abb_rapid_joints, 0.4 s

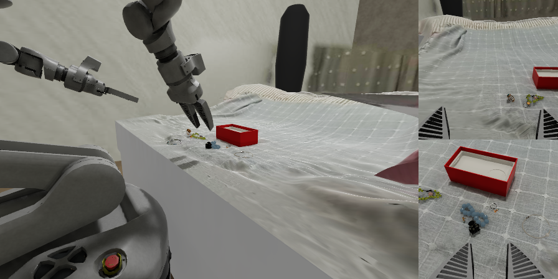R joints 11 -70 -83 -143 115 -24 -62, 469 -98 107, 55 21 -81, 31 -95 -3, 47. L joints 127 -3 -9 -162 -4 17 -5, 337 273 180, 92 2 -38, 1 -100 -4, 119. Camera 119 -655 221, 54 81 -24, 83 -56 0
T_ROB_R: MoveAbsJ [11.2,-70.3,-83.4,-142.7,114.6,-23.6,-62.3], vmax, fine, tool0;
T_ROB_R: g_MoveTo 47.3;
T_ROB_L: MoveAbsJ [127.2,-3.4,-9.2,-162.4,-4.4,17.2,-5.1], vmax, fine, tool0;
T_ROB_L: g_MoveTo 119.1;

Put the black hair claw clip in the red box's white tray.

T_ROB_R: MoveAbsJ [39.3,-55.4,-104.2,-125.1,136.7,-22.2,-63.4], vmax, fine, tool0;
T_ROB_R: g_MoveTo 47.8;
